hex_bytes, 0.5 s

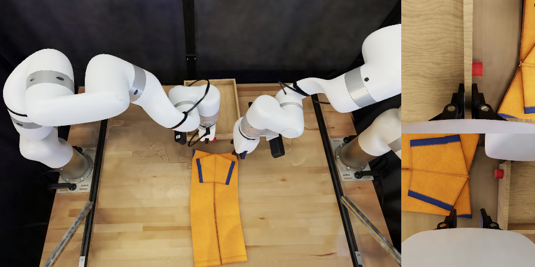R 131 891 364, -18 98 -1, -4 0 100, 37. L 18 932 429, -1 100 0, 5 0 -100, 8. Camera 964, 0 90 43, 100 0 0

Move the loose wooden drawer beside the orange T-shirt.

80080080080080080093D7F08027FE7FD7FA821956
